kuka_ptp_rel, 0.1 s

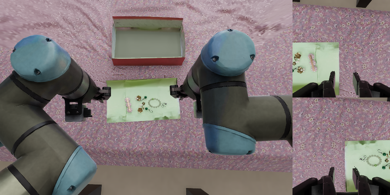R joints 94 -93 121 -123 -90 0, 433 -145 119, 7 1 -100, -8 100 0, 37. L joints 51 -96 124 -121 -88 -43, 413 155 119, 6 0 -100, -8 100 -1, 36. Camera 260 -22 683, 28 2 -96, 4 -100 -1

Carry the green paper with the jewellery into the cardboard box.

R: PTP_REL {A1 0.46, A2 1.90, A3 -0.33, A4 -0.60, A5 0.22, A6 0.22}
R: GRIP(36.8)
L: PTP_REL {A1 -0.11, A2 1.83, A3 0.03, A4 -1.18, A5 -0.52, A6 -0.26}
L: GRIP(36.4)
